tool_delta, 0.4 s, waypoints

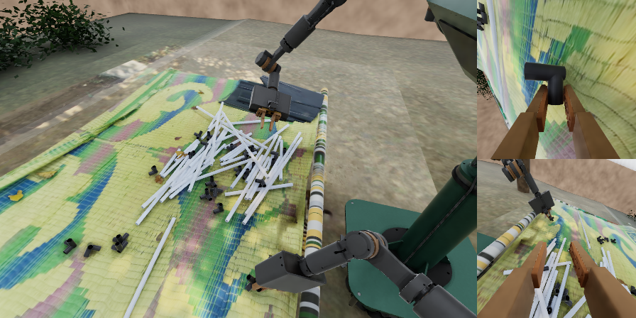R 96 428 682, -18 35 -92, -96 -27 8, 22. L 54 629 247, -63 78 3, 77 62 10, 14. Camera 668, 0 64 77, 100 0 0

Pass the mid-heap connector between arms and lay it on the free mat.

R499499501500500500498 L500503504500500499494
